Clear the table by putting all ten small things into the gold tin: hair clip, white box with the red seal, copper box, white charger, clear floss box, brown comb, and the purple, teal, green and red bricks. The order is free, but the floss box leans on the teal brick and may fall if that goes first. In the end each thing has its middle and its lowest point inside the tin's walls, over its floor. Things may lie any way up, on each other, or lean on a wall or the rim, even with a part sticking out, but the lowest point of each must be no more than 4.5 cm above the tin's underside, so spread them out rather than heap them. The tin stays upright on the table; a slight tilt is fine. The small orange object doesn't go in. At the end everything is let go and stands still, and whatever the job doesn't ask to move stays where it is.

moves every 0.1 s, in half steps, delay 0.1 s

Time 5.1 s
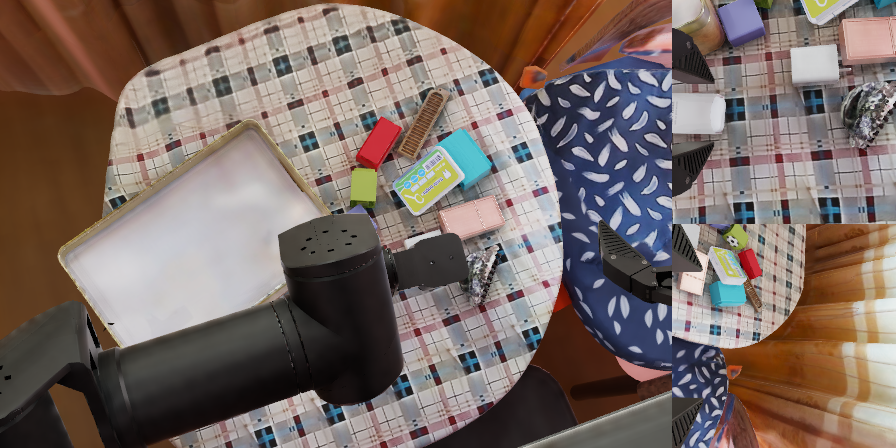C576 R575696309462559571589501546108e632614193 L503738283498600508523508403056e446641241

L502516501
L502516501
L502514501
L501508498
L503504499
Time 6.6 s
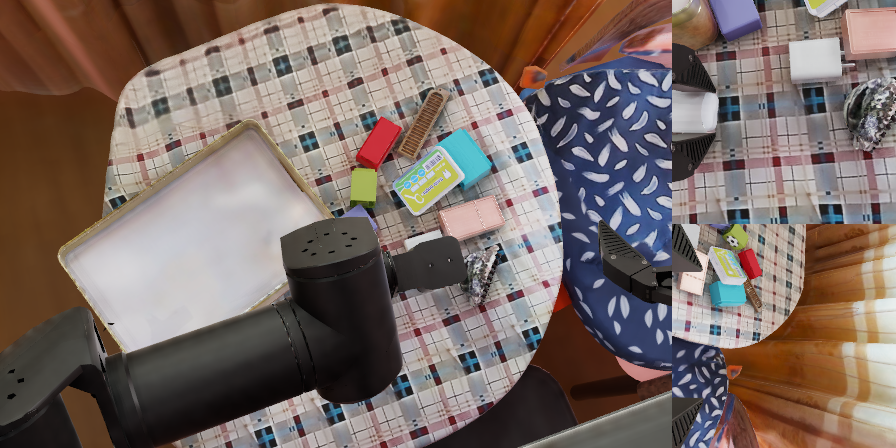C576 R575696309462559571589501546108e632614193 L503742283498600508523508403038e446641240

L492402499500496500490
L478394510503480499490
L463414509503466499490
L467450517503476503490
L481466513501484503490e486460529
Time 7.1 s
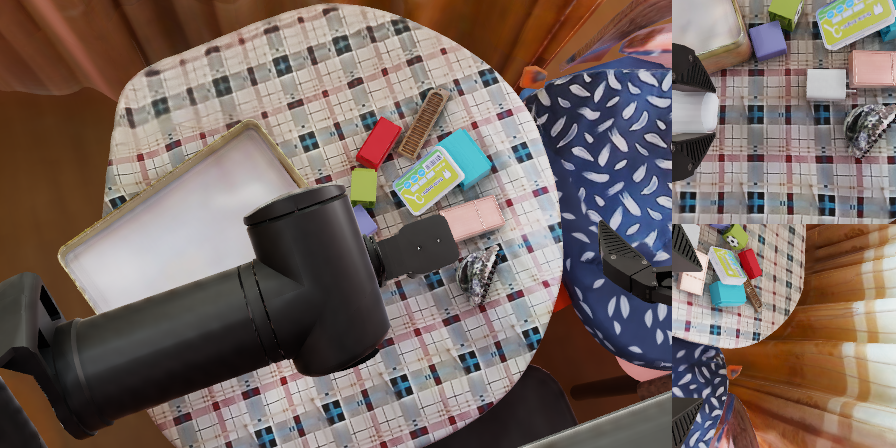C576 R575696309462559571589501546108e632614193 L499725282497600507535507407038e440634245

L486476517502492501490e491478516
L492490512
hold
hold
hold
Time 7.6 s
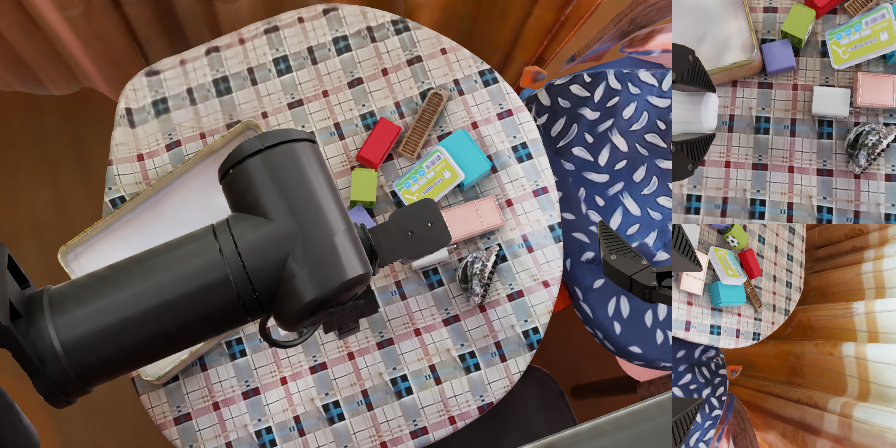C576 R575696309462559571589501546108e632614193 L498722284497600508539508408038e438630247

L475482500500482500490
L451468501500466500490
L427470518501458503490
L425482517502458501490e457494471
L425496509500460500490
L425500505500460500490
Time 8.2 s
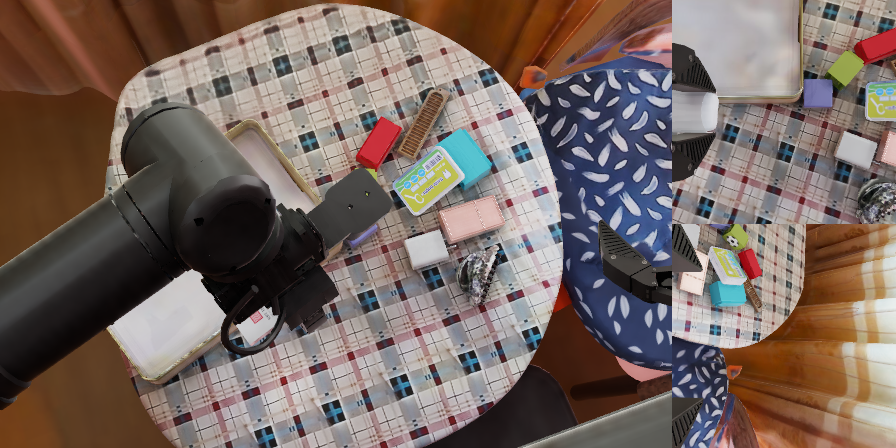C576 R575696309462559571589501546108e632614193 L484717284495600506563508423038e429628243

L429500504500460500490
L427502505500460500490e452476472
L429502506500460500490e451466476
L420500505499460502490
L425504503499460502490
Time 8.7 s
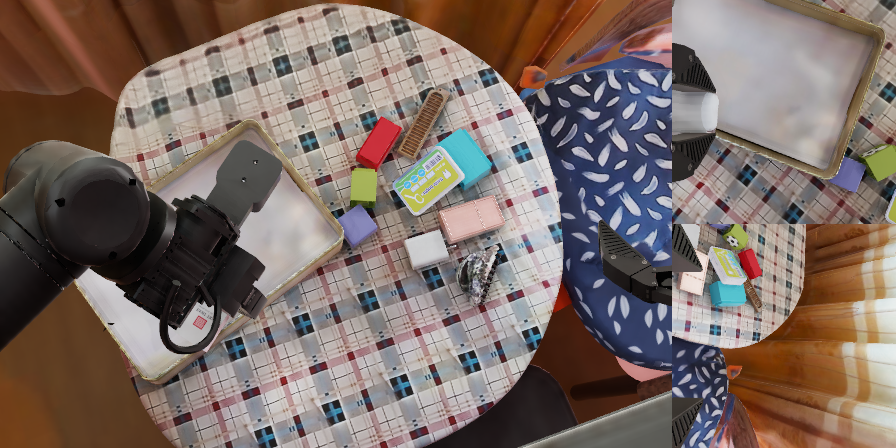C576 R575696309462559571589501546108e632614193 L465717285494600503588507454038e418625233

L425506505499460502490
L438522503500462500490
L446536503500464500490
L471548499498474499490
L485550499500482500490
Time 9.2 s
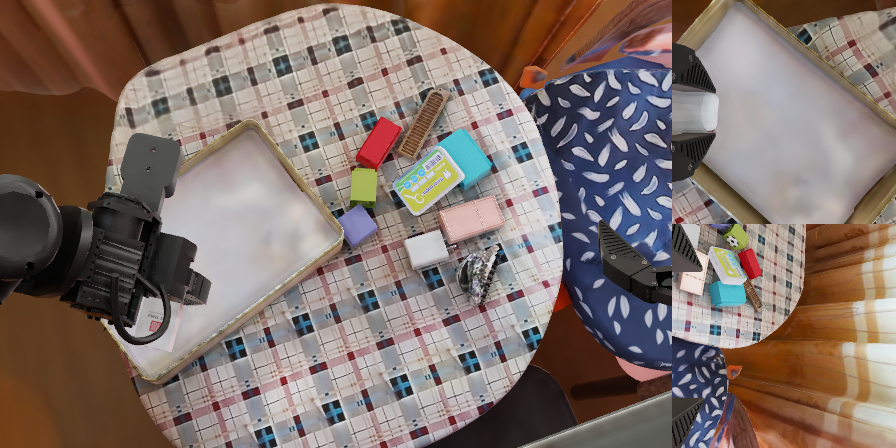C576 R575696309462559571589501546108e632614193 L450724286492600501598508483038e414625227

L496544499500488500490
L501526496
L503520499
L502522501
L501524498
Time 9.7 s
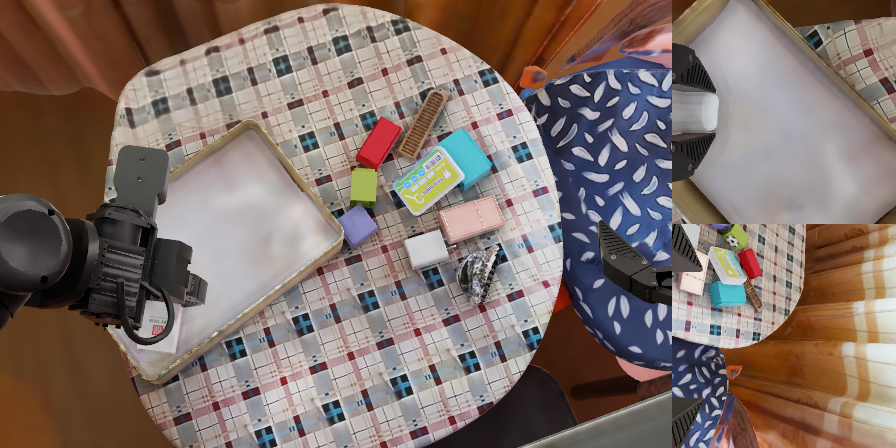C576 R575696309462559571589501546108e632614193 L450730286492600501599508489038e415628226

L501520498
L503518499
L503516499
L501516498
L501516498
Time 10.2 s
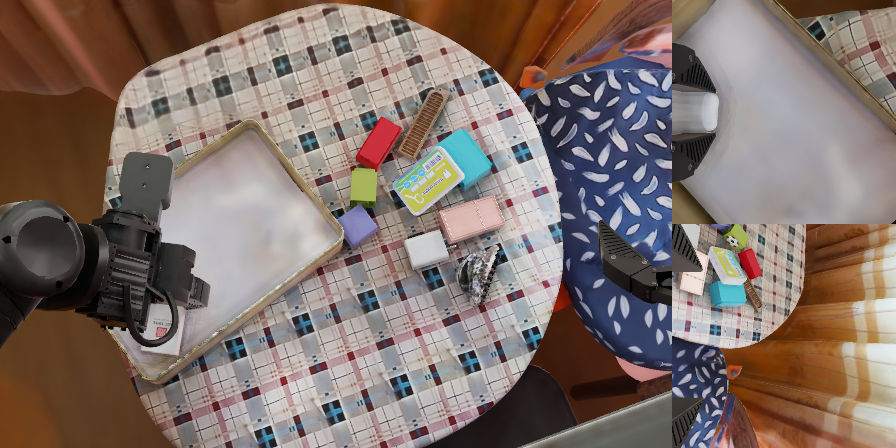C576 R575696309462559571589501546108e632614193 L450735286492600501599508489038e417629227

L503510499
L503504499
hold
hold
L502500501500500500514
L500498500500500500509
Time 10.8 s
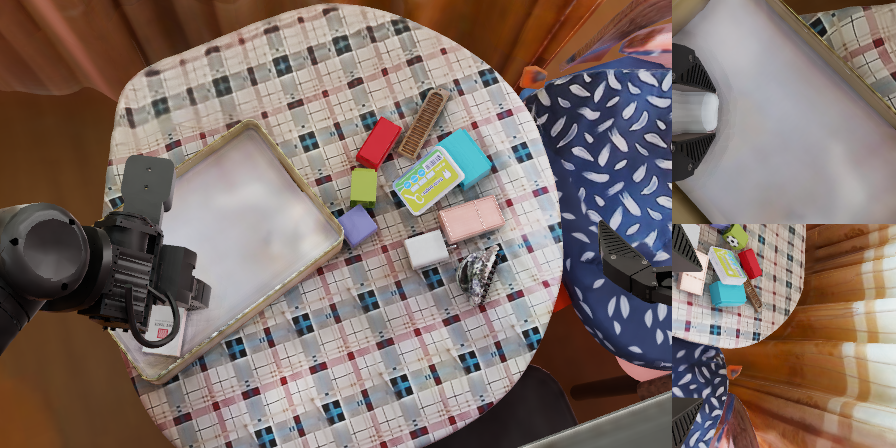C576 R575696309462559571589501546108e632614193 L450736285492600500599508489038e417629227

L504476501500500500507
L505454504
L530430529512508496500
L557418552522516490500
L543448535515512492500
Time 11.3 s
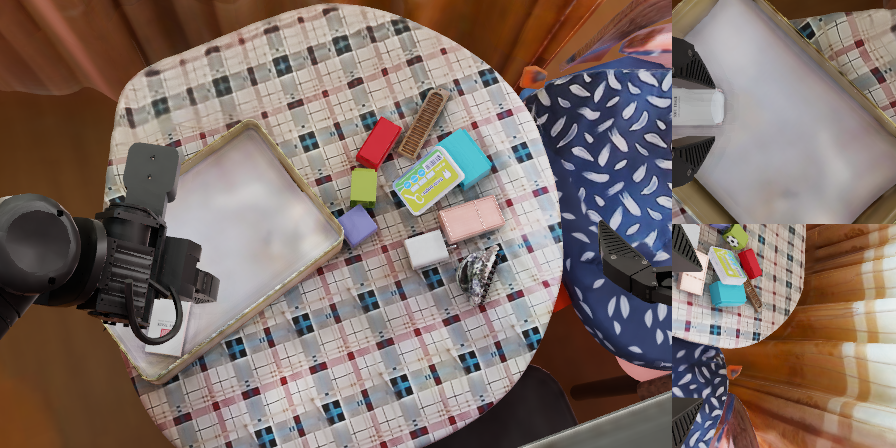C576 R575696309462559571589501546108e632614193 L454727288494600505599506485045e415628226

L512480514505504497500
L496498501
hold
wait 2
L522498518508506496506
L547500536515510494506
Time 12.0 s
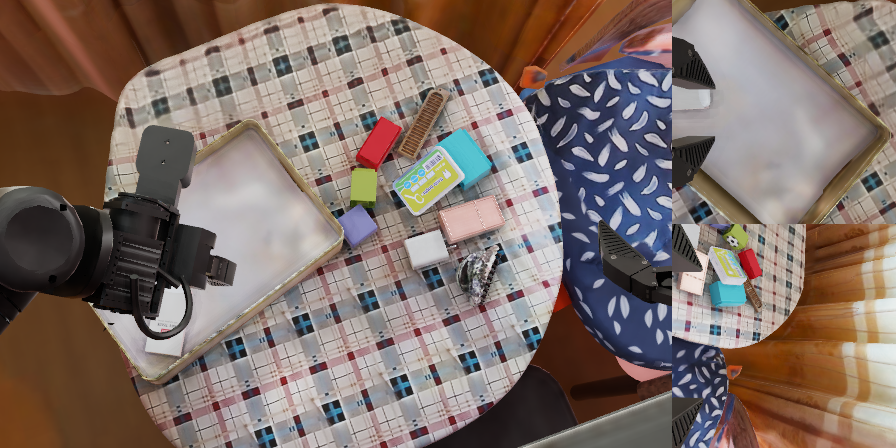C576 R575696309462559571589501546108e632614193 L458722293498599511598505481047e415627227

L563498544515512492505
L567500539514512490500
L562500541515512492500
L563500540515512492500
L567500539515512492500
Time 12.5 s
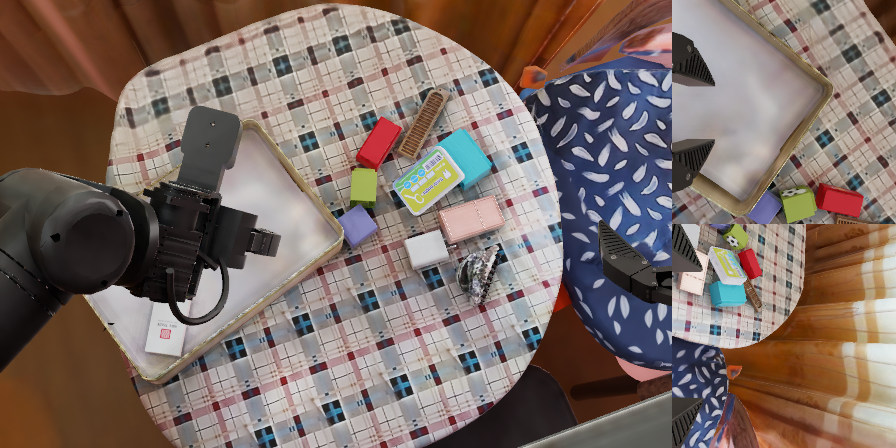C576 R575696309462559571589501546108e632614193 L474722304506597525596501471051e420629230

L565500540515512492500
L567500539516514490500
L542502526510508495500e522518505
L542504526510508495500e523520506
L555504537513510492500
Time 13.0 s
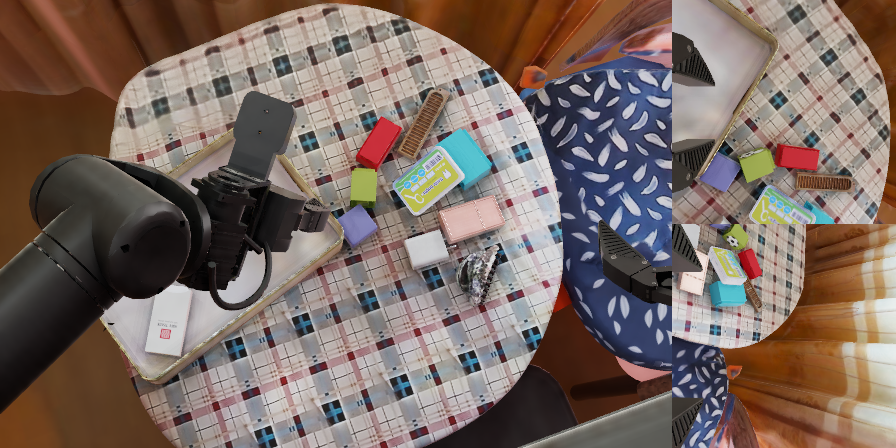C576 R575696309462559571589501546108e632614193 L487722314515592536592500462051e425632234

L564502542515512492500
L560512536513512492500
L552516534513510494500
L531514521508506496500
L529516514506506496500
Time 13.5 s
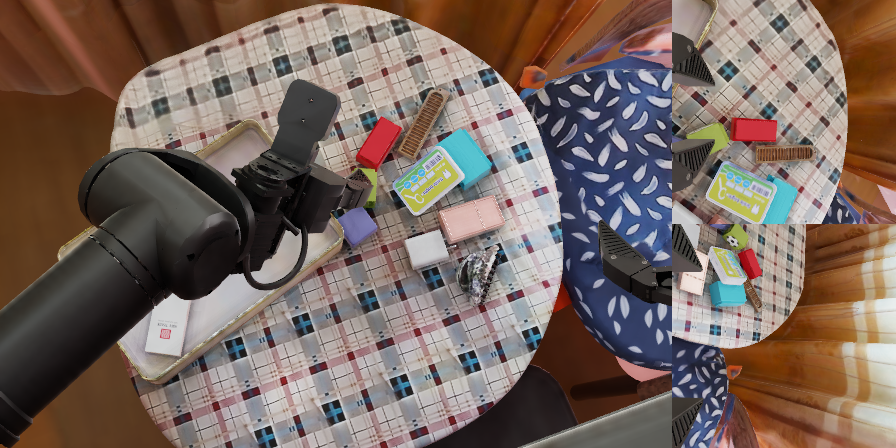C576 R575696309462559571589501546108e632614193 L501724323524586544588499453051e432635237

L524518516507504498500
L525520513505504497500
L522516509503504497500
L516514508503504499500
L515510507504504499500
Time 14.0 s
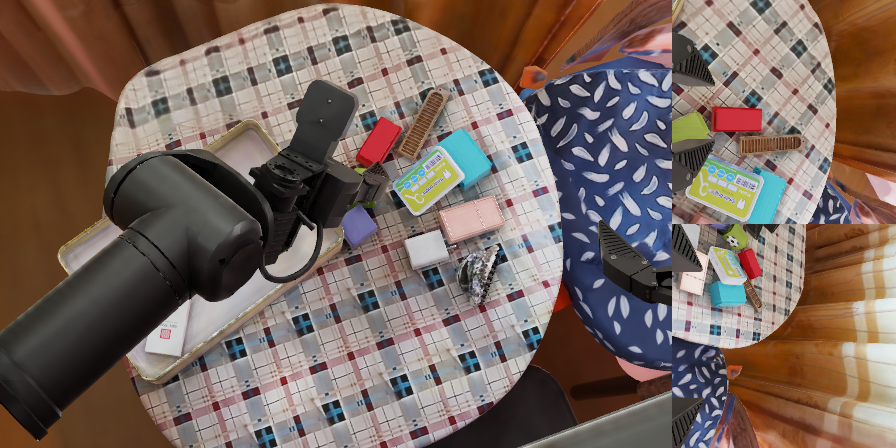C576 R575696309462559571589501546108e632614193 L505728327528584547587500450051e436637239

L513508506e514512496
L513510504503502499500
L515508505
L511506506503500497500
L508502502
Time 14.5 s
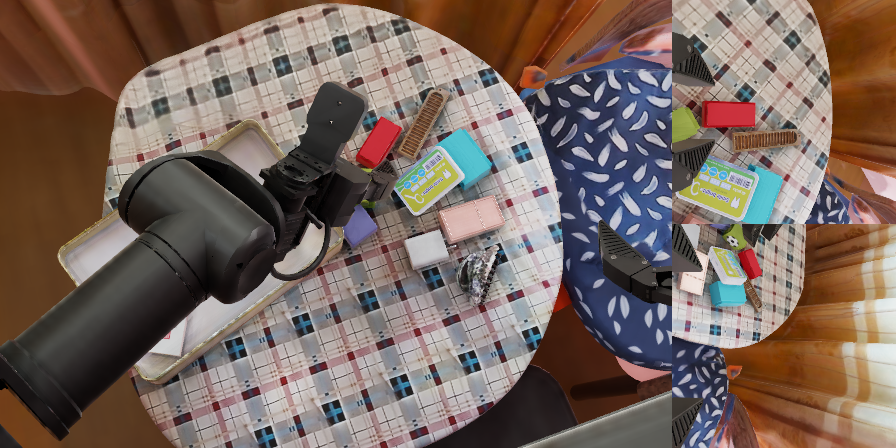C576 R575696309462559571589501546108e632614193 L508730329529582549586500449051e439639239

L505504497
L503502499
hold
L504500499
L504500499
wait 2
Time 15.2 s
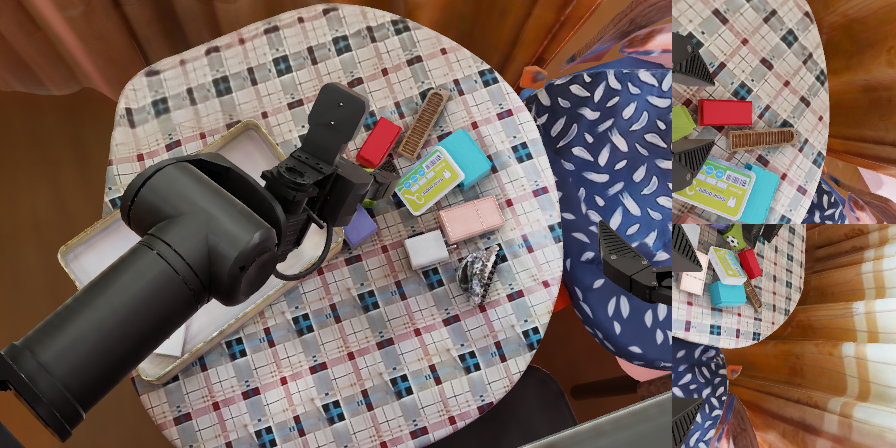C576 R575696309462559571589501546108e632614193 L508730329530582549586500449051e440639239

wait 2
L504512508
L510524516
L511532516
L508530515
L504526512
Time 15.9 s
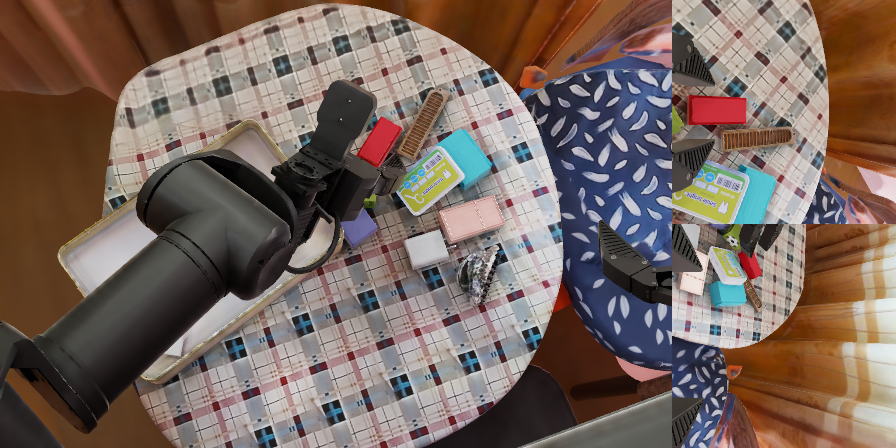C576 R575696309462559571589501546108e632614193 L511735332530581550586500448051e445640241

L503520509
L502516507
L502514507
L502514507
L502514507
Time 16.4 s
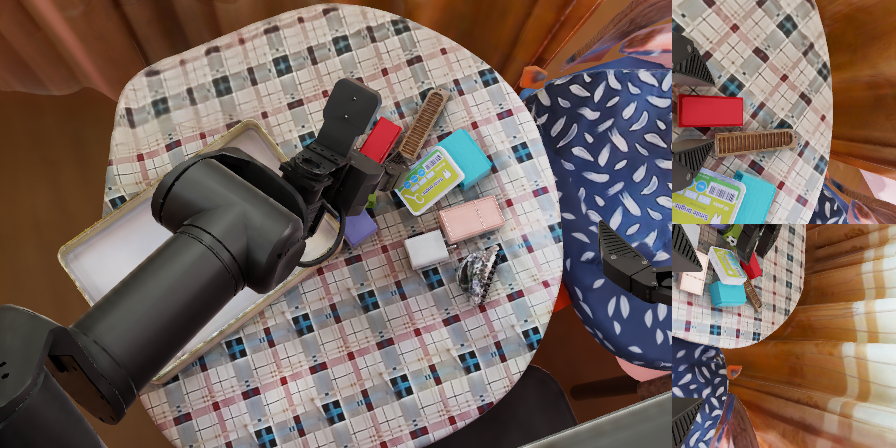C576 R575696309462559571589501546108e632614193 L512739335530581550586500449051e450641243

L502514507
L501508503
hold
hold
hold
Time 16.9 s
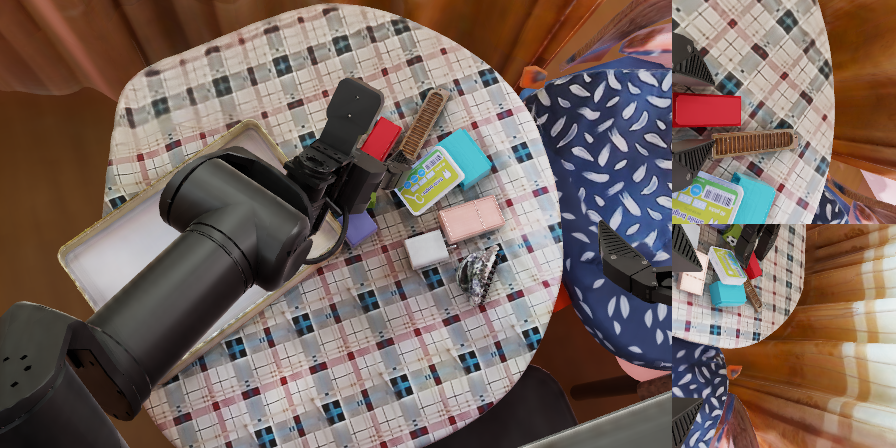C576 R575696309462559571589501546108e632614193 L513741335530582550586500449051e453641244

L498500499500500500460
L498500499500500500460
L498500499500500500460
L498502499499500502470
L498500499499500502470
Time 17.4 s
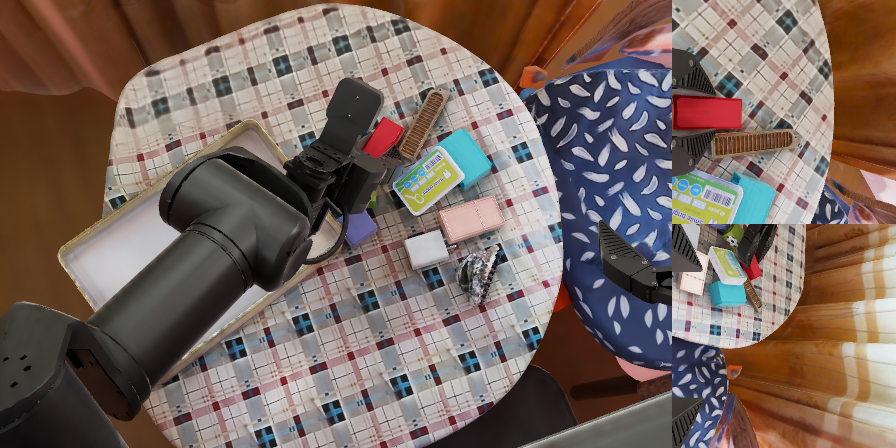C576 R575696309462559571589501546108e632614193 L513740335530581550586500449031e452641244

L498500499498500499470
L494466506
L489430515
L470408509502504501490
L458408488502508501490
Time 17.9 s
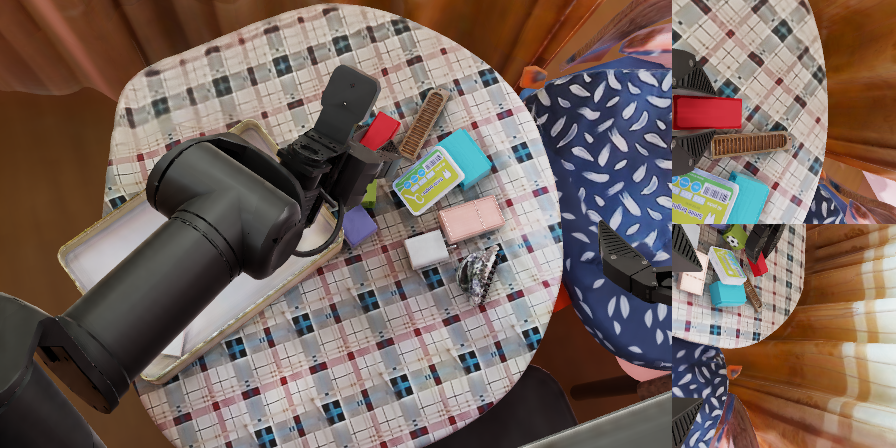C576 R575696309462559571589501546108e632614193 L510730335531582548585499447031e444637243

L432418469501510503490
L426420463502512501490
L454450479502508501490
L489480496e487500487
L508494501e504508495
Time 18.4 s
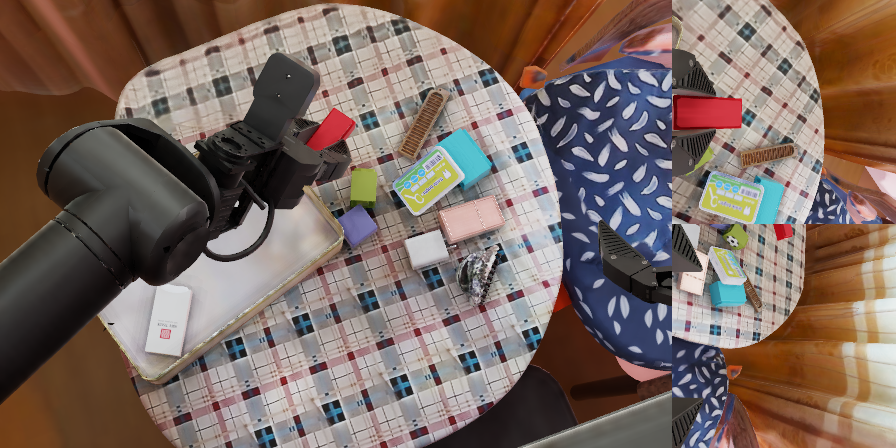C576 R575696309462559571589501546108e632614193 L497717329532583546581501442031e427631238

L504498501
L503496503
L501496503
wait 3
L475498486498502499490
L449498469498506499490
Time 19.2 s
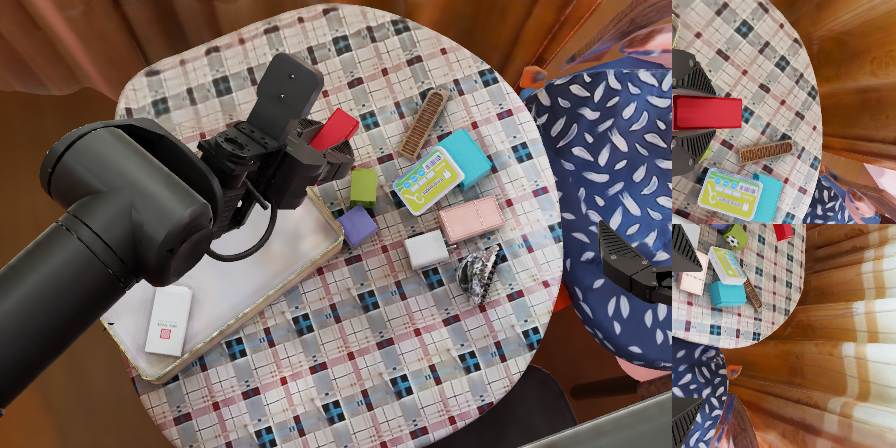C576 R575696309462559571589501546108e632614193 L497717328533583546581500441031e426631237

L432500465499506502490
L438500463499508502490
L440500464500508500490
L438500465500508500490
L438500463499508502490
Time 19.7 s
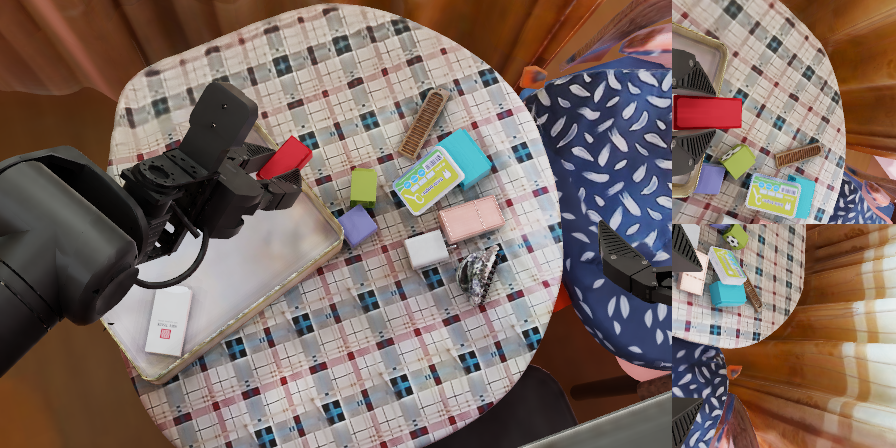C576 R575696309462559571589501546108e632614193 L480717318536583542577499436031e415626227

L438500463501508503490e468486456
L438500463499508502490e471488455
L440502459498506499490
L440498464500506500490
L437502462499508502490
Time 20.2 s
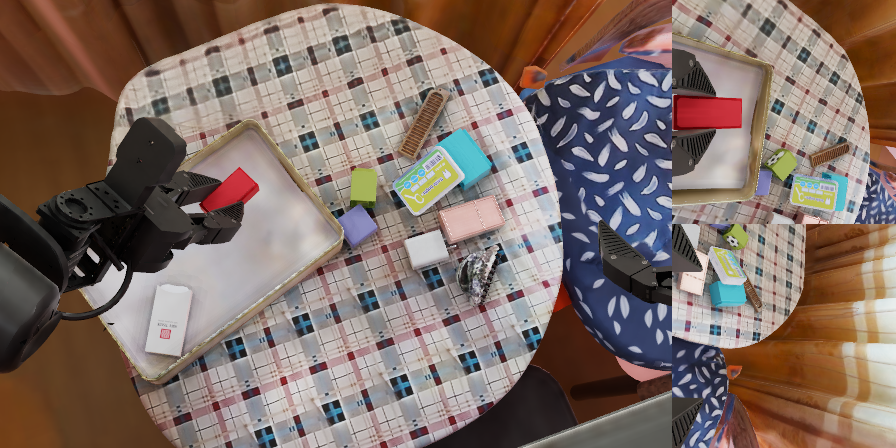C576 R575696309462559571589501546108e632614193 L464716309538584539572500430031e408622217

L441512462499508502490
L438518463499508502490
L437522460497506501490
L439532461497506501490
L442538464499506502490
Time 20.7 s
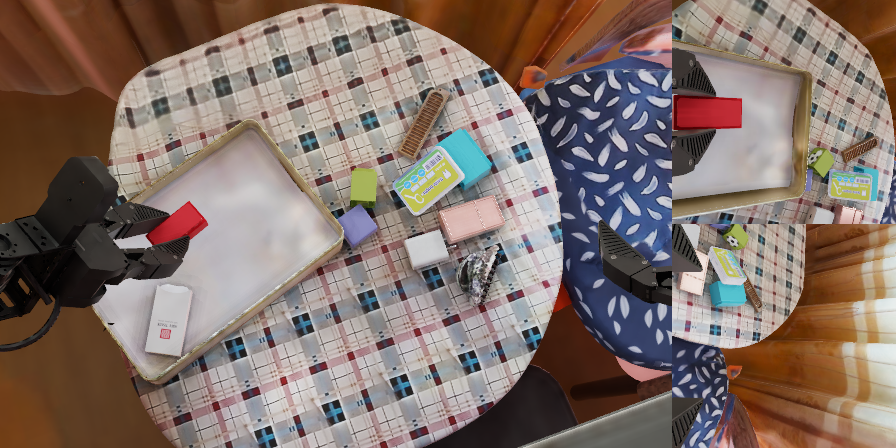C576 R575696309462559571589501546108e632614193 L451719301540584536567500426031e404618210

L446542465499506502490
L466526476
L473526481497502501490
L476526484498504499490
L473530481497504501490e508518494
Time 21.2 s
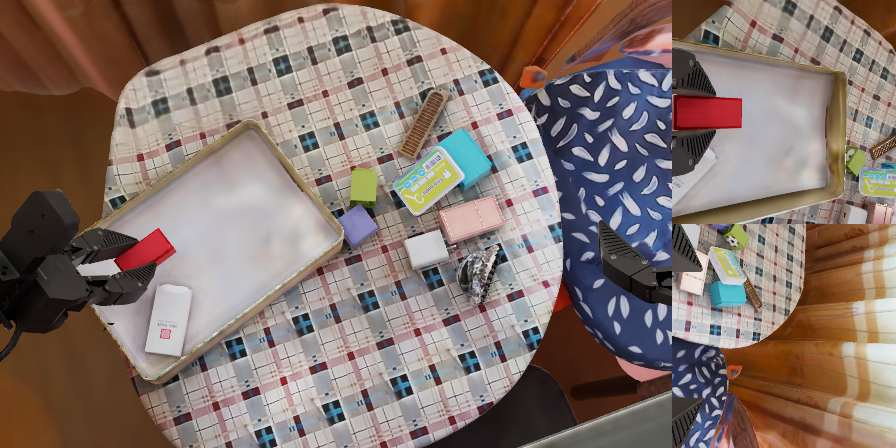C576 R575696309462559571589501546108e632614193 L441726295541584534563500423031e404619208

L480524485e507516492
L489520494
L496518499
L499516497
L499516497
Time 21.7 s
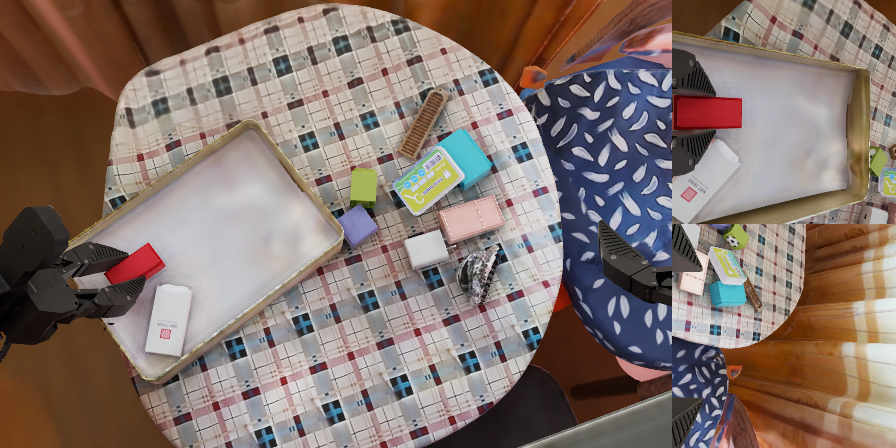C576 R575696309462559571589501546108e632614193 L438732293541585533562500422031e405622208

L499516497
L499516496
L499514496
L499508496
L501504498
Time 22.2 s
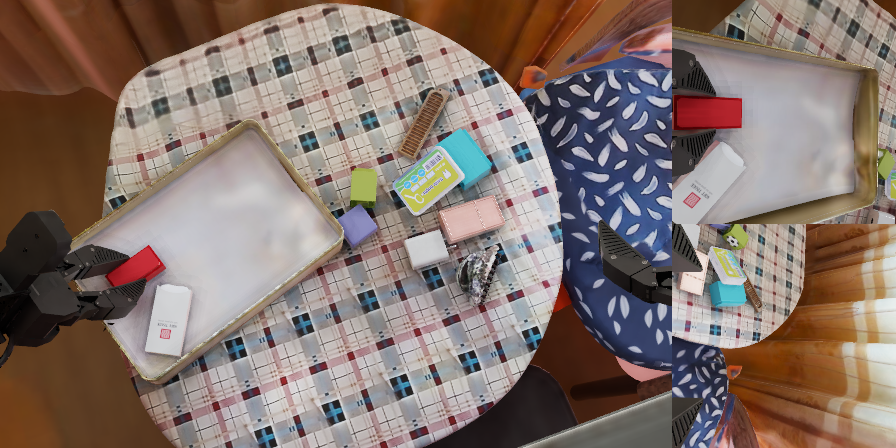C576 R575696309462559571589501546108e632614193 L437735293541585533563500422031e406624208

hold
hold
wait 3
L501498498500500500514
L501496498500500500514
L501460498500500500512
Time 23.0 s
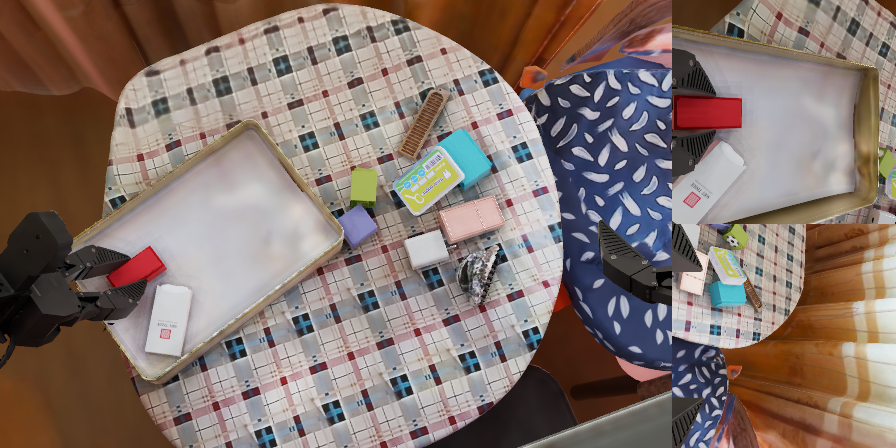C576 R575696309462559571589501546108e632614193 L438735292542585533562500422035e406623208

L496426499500500500506
L498404508
L501402509
L502440507
L500478506
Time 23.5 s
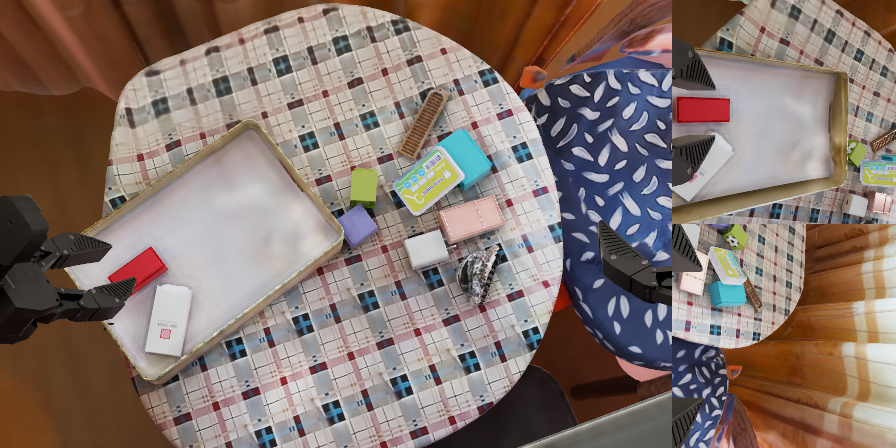C576 R575696309462559571589501546108e632615194 L437718292542585532562499422043e401614202

hold
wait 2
R487514513497490497490 L496486473497496503500
R477528526494482494490 L494472448496494505500
R477524532496482494492 L495470446496494505500
R468532527496478492500 L498484441491488508500
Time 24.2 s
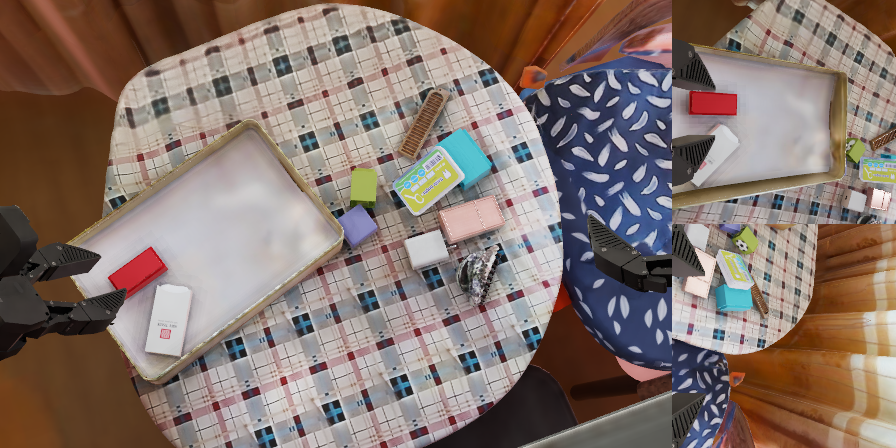C576 R573699311459562566585500553101e635617200 L436713286539586532564500423043e398609197

R460546520494472492500 L497494434487482515500
R455550502492470491500 L497498427484478516500
R458550486493472489500 L500496429484478516500
R460550468493472489500 L499496458491490510500
R463548460490470491500 L503496491
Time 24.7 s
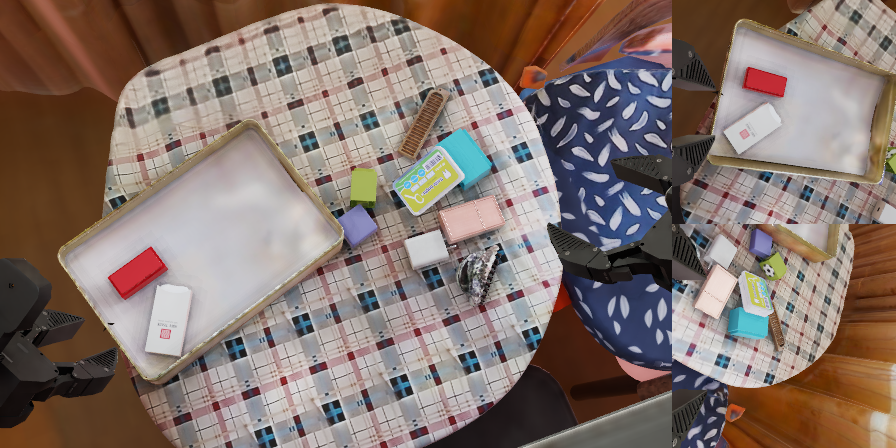C576 R563711311450570551570497572098e639623215 L435712269523594526577500436043e397602189

R464546455490470491500
R466542455493472489500
R470540456492474491500
R474534464494478494500
R480528472496482494500
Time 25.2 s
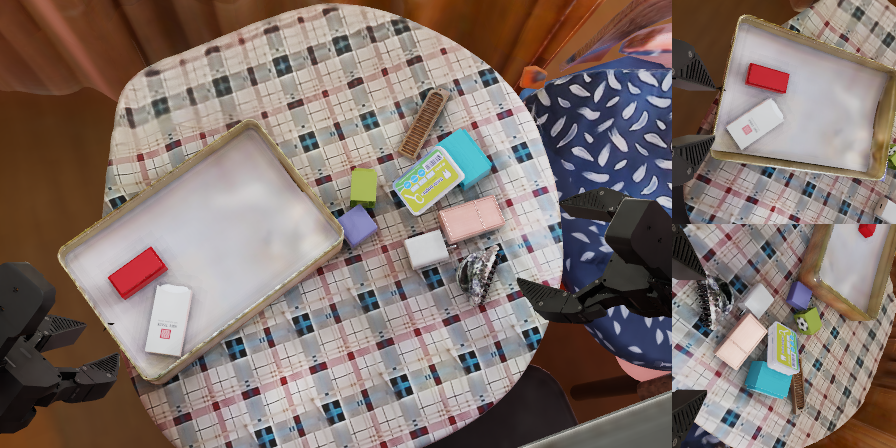C576 R555723299446578532548498587098e640625225 L435712269522594526576500436043e397601188

R487516483497490495500
R491512489497492497500
R487510487497490497500
R489512488499490497500
R490510491499492497500
